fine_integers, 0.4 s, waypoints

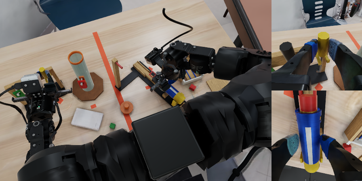R 252 -170 52, 0 0 -100, 36 -93 0, 33. L 380 201 180, 97 -19 -14, -19 -98 -1, 16. Camera -46 67 798, 39 -16 -91, -37 -93 0
25214,-17016,5235,-30875,-5739,-49,3292,38028,20070,18012,22776,-2255,19706,1574

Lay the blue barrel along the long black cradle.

25311,-16860,3845,-30849,-5862,-111,0,38440,20064,17497,22822,-2232,19610,0
